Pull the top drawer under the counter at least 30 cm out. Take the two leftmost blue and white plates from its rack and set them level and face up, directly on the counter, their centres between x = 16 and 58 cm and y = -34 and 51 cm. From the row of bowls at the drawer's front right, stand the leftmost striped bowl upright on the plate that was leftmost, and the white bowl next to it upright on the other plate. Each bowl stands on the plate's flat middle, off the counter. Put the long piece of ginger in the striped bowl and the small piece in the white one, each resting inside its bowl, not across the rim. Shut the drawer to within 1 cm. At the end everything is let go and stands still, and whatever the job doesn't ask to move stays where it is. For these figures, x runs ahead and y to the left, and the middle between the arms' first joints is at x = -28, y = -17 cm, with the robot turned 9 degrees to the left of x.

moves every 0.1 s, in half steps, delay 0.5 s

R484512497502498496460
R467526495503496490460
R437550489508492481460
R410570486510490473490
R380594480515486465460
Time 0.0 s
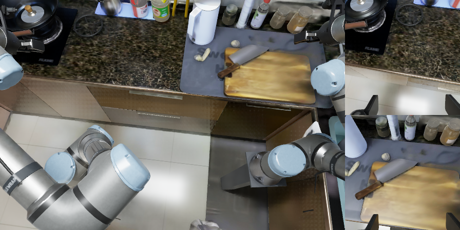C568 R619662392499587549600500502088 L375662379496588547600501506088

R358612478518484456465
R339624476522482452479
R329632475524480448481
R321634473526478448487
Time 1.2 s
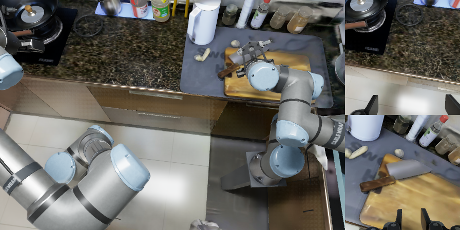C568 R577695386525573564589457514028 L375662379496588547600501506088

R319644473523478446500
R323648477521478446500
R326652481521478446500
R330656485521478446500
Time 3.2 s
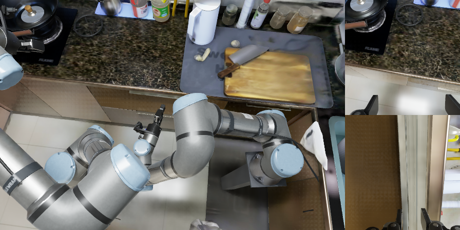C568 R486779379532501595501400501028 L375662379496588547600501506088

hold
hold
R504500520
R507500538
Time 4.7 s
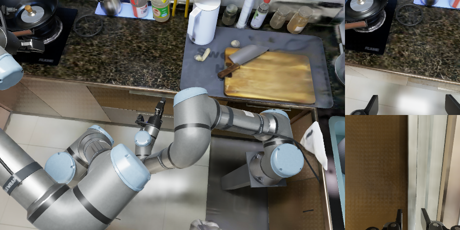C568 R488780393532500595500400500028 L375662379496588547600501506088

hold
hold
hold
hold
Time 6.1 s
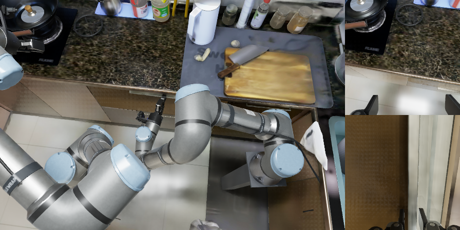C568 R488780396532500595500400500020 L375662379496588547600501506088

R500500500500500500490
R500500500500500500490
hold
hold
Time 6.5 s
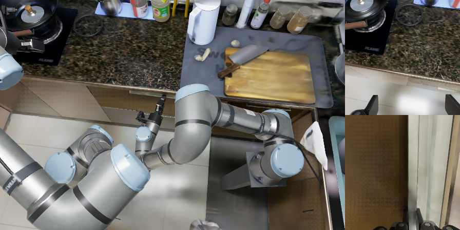C568 R488780396532500595500400500012 L375662379496588547600501506088

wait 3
R498500476
R494500454
R491500414
R486500381
R483500349
R481500329
R478500315
R478500309
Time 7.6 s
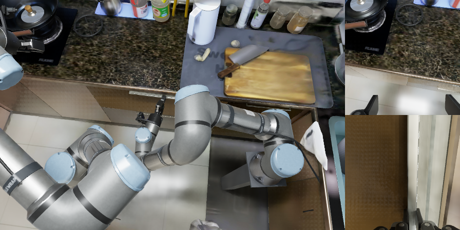C568 R488780393532500595500400500012 L375662379496588547600501506087

R477500305
R477500303
R477500303
R477500303
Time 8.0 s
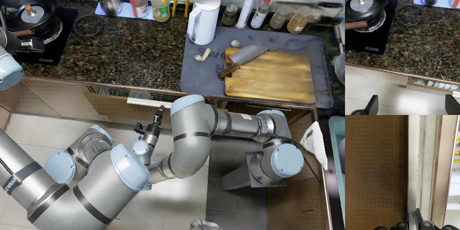C568 R485780374533500595499400500012 L375662379496588547600501506087

R477500303
R477500303
R478500311
R478500319
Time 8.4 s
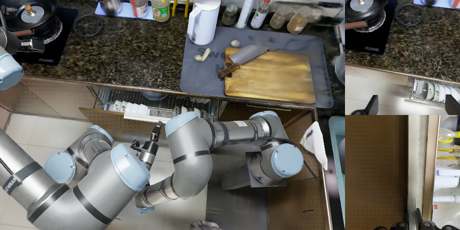C568 R483780351533500595499400500012 L375662379496588547600501506087

R483500349
R485500377
R491500418
R494500450
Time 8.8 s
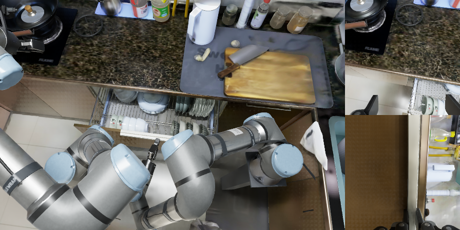C568 R480780331533500595499400500012 L375662379496588547600501506087

R496500474
R499500488
R499500494
hold
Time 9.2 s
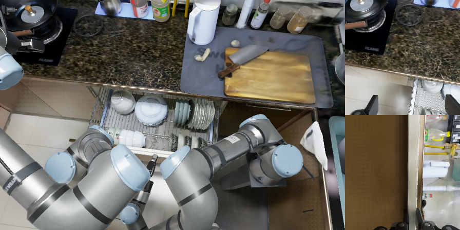C568 R478780310532500595500400500012 L375662379496588547600501506087

hold
hold
hold
R500500500500500500517
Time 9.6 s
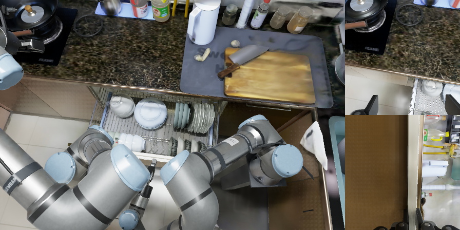C568 R478780307532500595500400500012 L375662379496588547600501506087

R500500500500500500517
R498498480500500502517
R497494460500500502517
R515460461502508524513
R533428465504516544500
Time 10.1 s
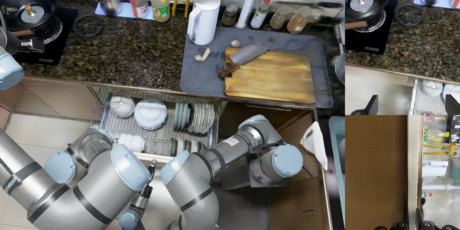C568 R478780307532500595500400500012 L375662379496588547600501506087

R554404493506526566487
R568390518505532584487
R573404550506538596487
R571420576507540602490
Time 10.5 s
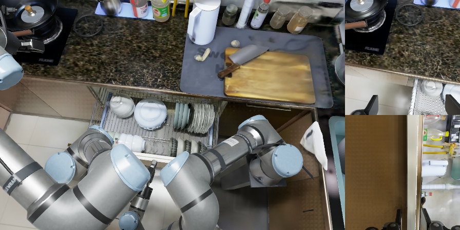C568 R478779304533500595501400500029 L375662379496588547600501506087

R567448601507542606495
R560468617507544608500
R557484630507544610500
R554494636505544610500
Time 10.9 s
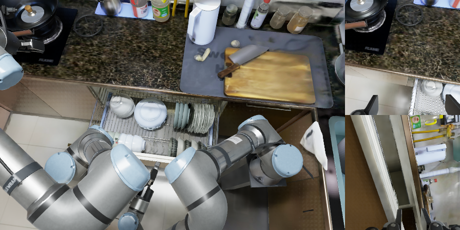C568 R484768303541509591529404496021 L375662379496588547600501506087

R552502642505546610500
R551506646505546610500
R541528655502550596500
R534546662497554583500
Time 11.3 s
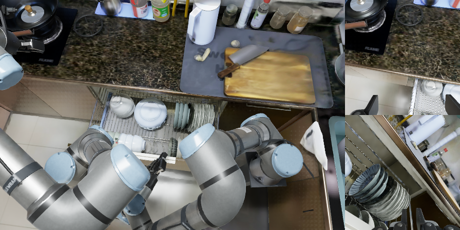C568 R491763313548524584561422487016 L375662379496588547600501506087

R518572657486554549500
R505594648478552522500
R489610631469546491500
R478624618461540469500
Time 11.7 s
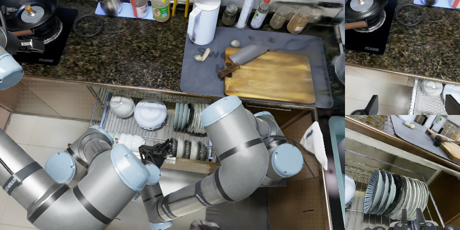C568 R498763332547547575587462470016 L375662379496588547600501506087

R471626605458536457500
R470626597456532450500
R475608580462526455500
R480590566469520463500
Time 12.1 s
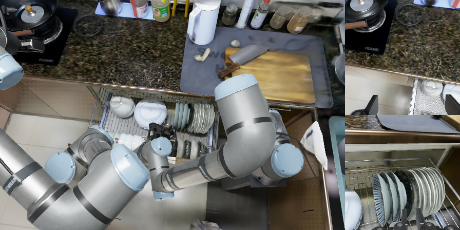C568 R500770348550560563585477454016 L375662379496588547600501506087

R488560545478514474500
R492538529486508483500
R497520516491504491500
R499510510496502496500
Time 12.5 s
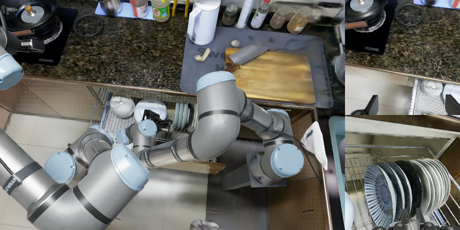C568 R496787362570558541570453447016 L375662379496588547600501506087

R501504506
R500500504
R500500504
hold
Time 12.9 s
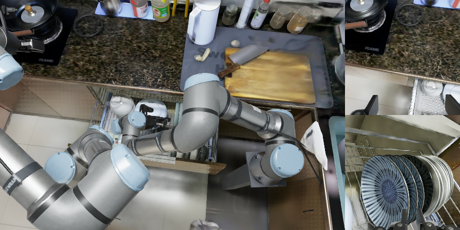C568 R494794367578554532562442447016 L375662379496588547600501506087

hold
hold
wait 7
R512506505
R525514510500502500500
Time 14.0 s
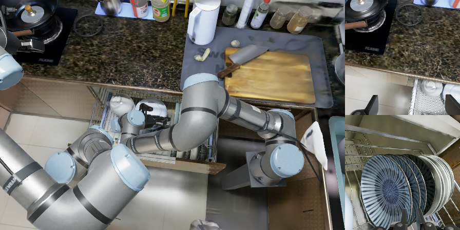C568 R494795368578554531561441448016 L375662379496588547600501506087

R537520513
R544524516
R544524516
R539522515
R537522513
R533520511
R525514508
R517508507
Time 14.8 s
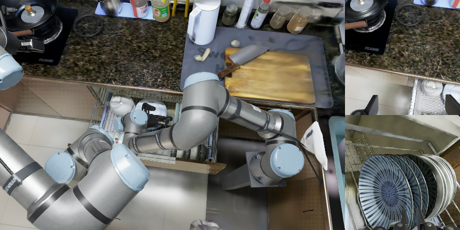C568 R499798369579553531561441447016 L375662379496588547600501506087

R510504503500502500484
R506500501500502500484
R502498500500502500484
hold
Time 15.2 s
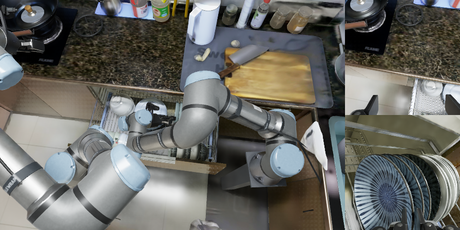C568 R502800371579553531561441447016 L375662379496588547600501506087

R500498498500502500493
R500498498500500500494
R500498498500500500494
R496484496500500500494
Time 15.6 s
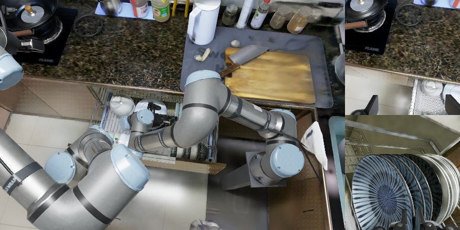C568 R504801371579553530561441447012 L375662379496588547600501506087

R492470497
R477452490
R460438483500500502494
R460420457503500512494
R466406435504500522494
R479398416505500530494
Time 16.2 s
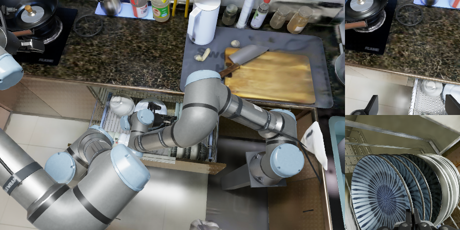C568 R504800371579553530560441447006 L375662379496588547600501506087

R492396404505500534494
R498410412505500532494
R501426424502500526494
R503448448502500518494
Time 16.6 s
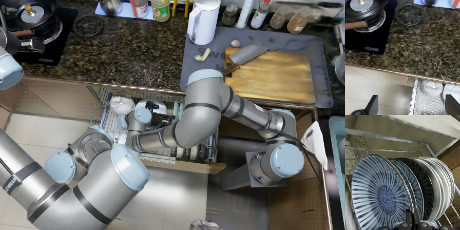C568 R500793369578555530562442447006 L375662379496588547600501506087

R501468466501500512494
R500482480501500506494
R499490488
R499494492
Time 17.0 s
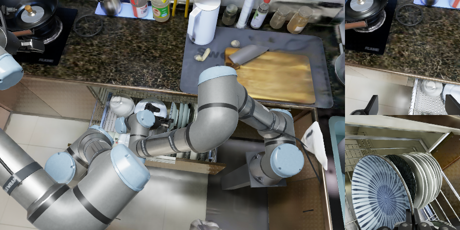C568 R499781358570564532569452446006 L375662379496588547600501506087

R500496496
R500496496
R500496496
R498498496
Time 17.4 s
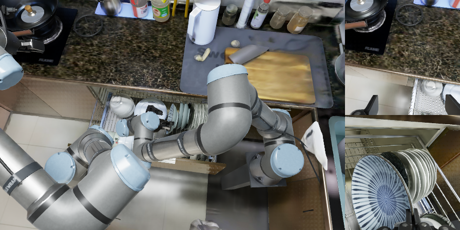C568 R500778355567567532571455446006 L375662379496588547600501506087

R498498496
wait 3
R506482495501500512494
R510468495504500526494
R521442490506500550494
R531420487508500568494
R537402485512500587494
R539392485513500599494
R533386489513500607494
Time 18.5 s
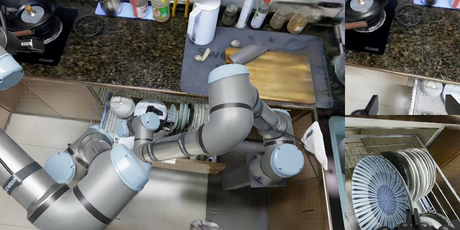C568 R500777354565569532572457446006 L375662379496588547600501506087

R526382496513498609494
R507380511514498611494
R492378525514498613494
R460384554513500607494
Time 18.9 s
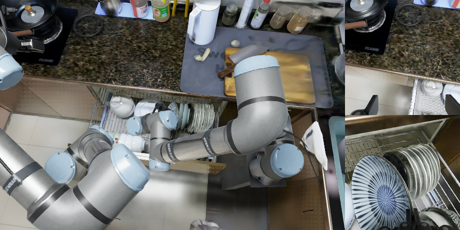C568 R503767352542584535581482444006 L375662379496588547600501506087

R435392580513500603494
R407418614511500583494
R388440642510500565494
R373470661508500545494
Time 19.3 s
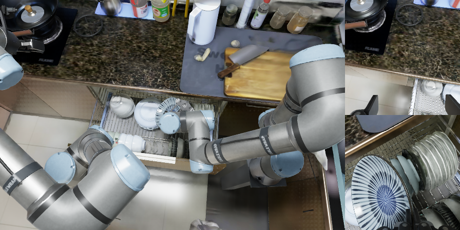C568 R505753352501592540580523445006 L375662379496588547600501506087

R361490675505500530494
R355506681504500520494
R353516685503500514494
R352520687503500512494
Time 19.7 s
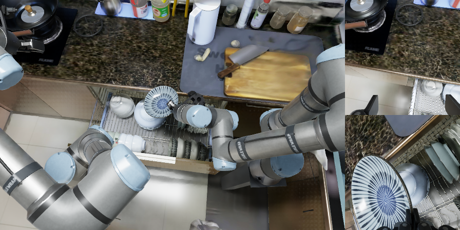C568 R498742360468584544566552447006 L375662379496588547600501506087

R352522689503500510494
R362536674503500510494
R375550661503500508494
R408568618
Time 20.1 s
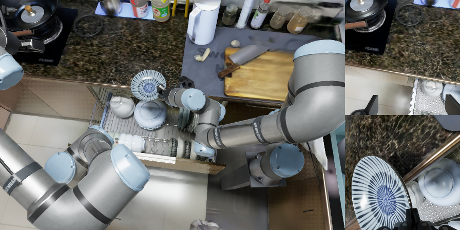C568 R479740382456577545557564448006 L375662379496588547600501506087

R439580582
R466574547
R482564526
R493544513
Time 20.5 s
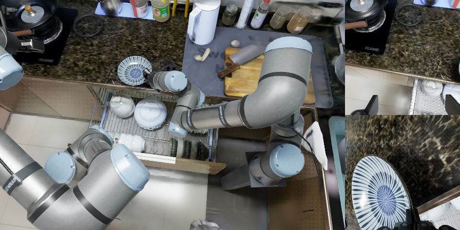C568 R464742401453575546555566448006 L375662379496588547600501506087

R497528508
R498516504500500500516
R500508504500500500516
R500504504500500500516
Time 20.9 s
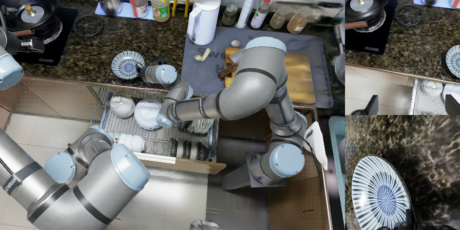C568 R454752412451574546553567449006 L375662379496588547600501506087

R500502504500500500516
R502504502500500500511
R502504502
R502504502
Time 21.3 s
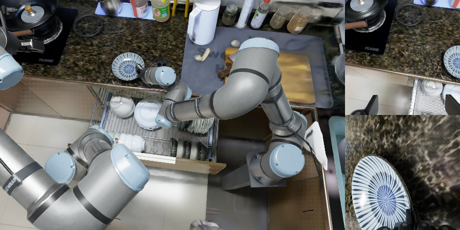C568 R454755413451574546553567449006 L375662379496588547600501506087

R502504502
R502504502
R502504502
hold
